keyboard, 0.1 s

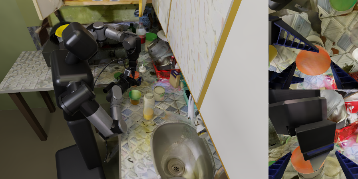R -1 872 1065, 48 8 87, 87 7 -49, 103. L -6 876 1083, 0 100 0, 13 0 99, 80. Camera 986, 0 69 72, 100 1 0

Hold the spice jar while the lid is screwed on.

R> a1 f3 w3 k1 e1 L> x40
